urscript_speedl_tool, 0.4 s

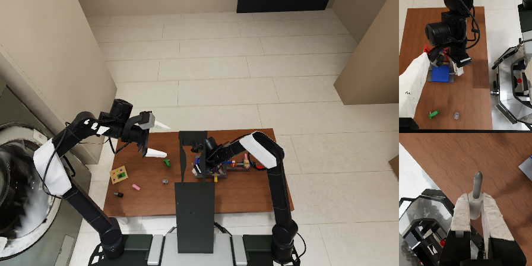R -39 988 464, -60 80 5, 64 45 62, 12. L -133 640 411, 89 46 1, 1 0 -100, 101. Camera 1455, -2 82 57, 100 2 0

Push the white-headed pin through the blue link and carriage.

speedl(in_tool([-0.130, 0.148, -0.132, -0.30, -0.50, 0.74]), a=5) # right
rq_move(255) # right
speedl(in_tool([0.000, 0.000, 0.000, 0.00, 0.00, 0.00]), a=5) # left
rq_move(0) # left
